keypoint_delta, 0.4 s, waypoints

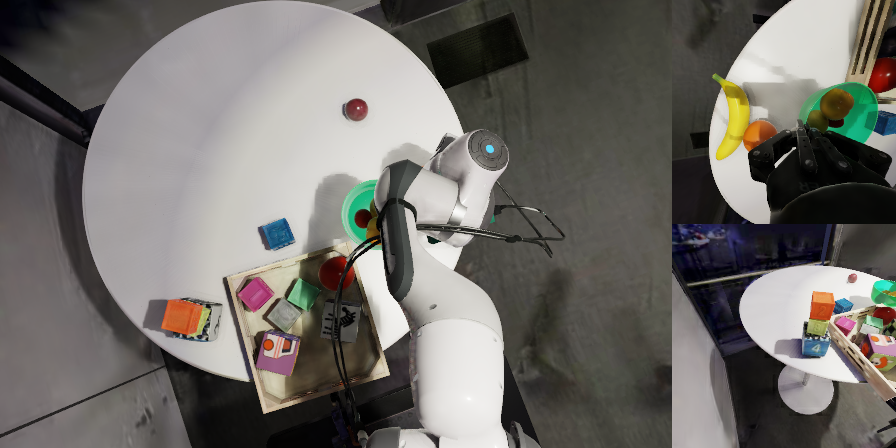R 153 1074 180, -21 97 -7, -91 -23 -34, 3. Camera 1160, 0 99 13, 100 0 0

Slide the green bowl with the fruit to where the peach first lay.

R516511474498499497506501500
